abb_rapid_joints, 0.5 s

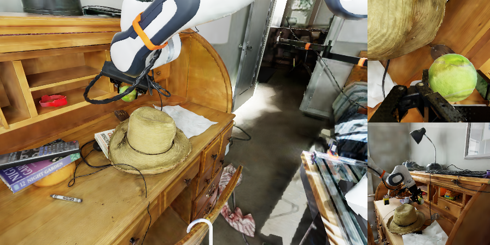R joints 34 49 -49 -93 31 153 56, 776 -131 175, 36 -31 -88, 92 28 28, 59. Camera 385 461 439, 24 -84 -48, -95 -31 6
MoveAbsJ [33.9,48.8,-49.3,-93.1,31.0,152.6,55.7], vmax, fine, tool0;
g_MoveTo 58.9;

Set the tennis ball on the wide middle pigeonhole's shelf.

MoveAbsJ [43.6,42.3,-51.5,-106.5,23.1,172.6,40.5], vmax, fine, tool0;
g_MoveTo 18.7;
